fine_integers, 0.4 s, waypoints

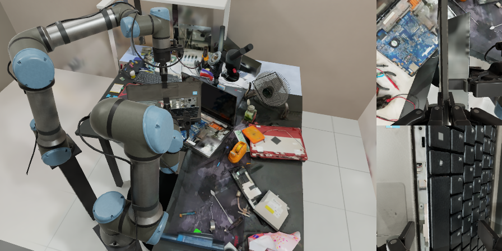R 462 -47 239, 54 78 -32, -19 -26 -95, 88. L 486 -13 346, -15 -21 -97, -56 -79 26, 8. Camera -89 -786 1112, 46 50 -73, 73 -68 0
46199,-4653,23887,-18319,5814,-4064,8760,48635,-1341,34640,27520,-8743,-1167,847

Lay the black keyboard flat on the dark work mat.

46028,-4841,24686,-20642,6526,-3474,6644,49718,62,34137,26595,-8442,-1616,28
